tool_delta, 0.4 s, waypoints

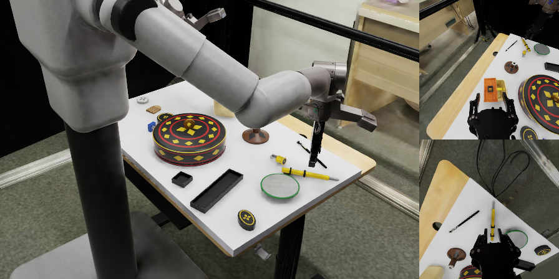R 287 723 995, -2 100 2, -24 2 -97, 29. L 41 630 1385, 67 70 -26, -35 -1 -94, 65. Camera 783, 0 55 83, 100 0 0

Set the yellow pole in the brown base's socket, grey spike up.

R505505547498498501499 L500500500500500500499
